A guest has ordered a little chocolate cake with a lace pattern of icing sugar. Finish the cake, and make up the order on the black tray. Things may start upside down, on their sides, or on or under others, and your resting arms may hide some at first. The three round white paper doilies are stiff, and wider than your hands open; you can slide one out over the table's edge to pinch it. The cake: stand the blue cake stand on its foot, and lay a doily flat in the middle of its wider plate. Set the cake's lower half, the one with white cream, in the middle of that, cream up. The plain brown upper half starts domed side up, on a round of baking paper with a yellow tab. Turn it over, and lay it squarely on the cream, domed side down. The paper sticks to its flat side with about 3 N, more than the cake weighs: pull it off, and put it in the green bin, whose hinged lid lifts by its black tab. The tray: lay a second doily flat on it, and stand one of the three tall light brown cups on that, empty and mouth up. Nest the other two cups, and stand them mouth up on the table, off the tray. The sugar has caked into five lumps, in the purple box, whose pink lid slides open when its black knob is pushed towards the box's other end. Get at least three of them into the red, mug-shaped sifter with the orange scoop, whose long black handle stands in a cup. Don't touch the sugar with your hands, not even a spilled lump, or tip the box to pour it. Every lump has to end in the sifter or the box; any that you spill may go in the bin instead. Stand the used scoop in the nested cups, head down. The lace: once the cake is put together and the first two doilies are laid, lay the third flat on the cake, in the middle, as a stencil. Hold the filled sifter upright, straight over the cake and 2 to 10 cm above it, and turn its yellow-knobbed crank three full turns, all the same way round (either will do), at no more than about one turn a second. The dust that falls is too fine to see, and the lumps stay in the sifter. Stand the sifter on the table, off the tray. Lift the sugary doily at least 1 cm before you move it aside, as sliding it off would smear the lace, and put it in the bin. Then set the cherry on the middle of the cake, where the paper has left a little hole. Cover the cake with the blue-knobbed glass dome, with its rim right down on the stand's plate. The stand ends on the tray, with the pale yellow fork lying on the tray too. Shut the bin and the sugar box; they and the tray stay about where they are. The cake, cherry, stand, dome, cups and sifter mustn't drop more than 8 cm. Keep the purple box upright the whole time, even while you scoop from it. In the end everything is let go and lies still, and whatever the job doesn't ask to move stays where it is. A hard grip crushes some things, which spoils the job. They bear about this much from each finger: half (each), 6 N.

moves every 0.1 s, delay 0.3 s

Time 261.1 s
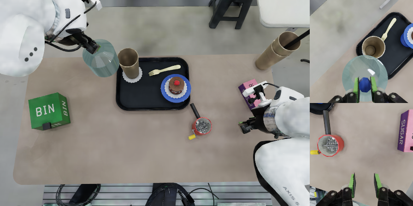C575 R580674277495599511592500540040e599583153 L457637334523594526575500434024e402587204

L549493491
L550497490
L553499490
L555502489
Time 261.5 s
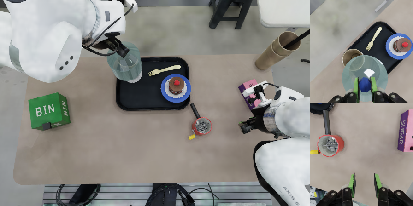C575 R580674277495599511592500540040e599583153 L479634329522594526575500434024e408590207

L555504490
L553507490
L553509490
L546509491
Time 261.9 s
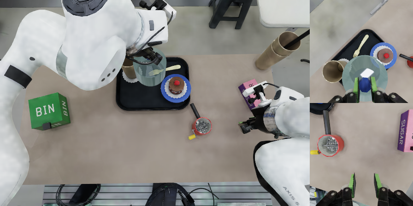C575 R580674277495599511592500540040e599583153 L499636324522594526575500434024e415594211

L540508493
L519503498
L504498502
L495496503
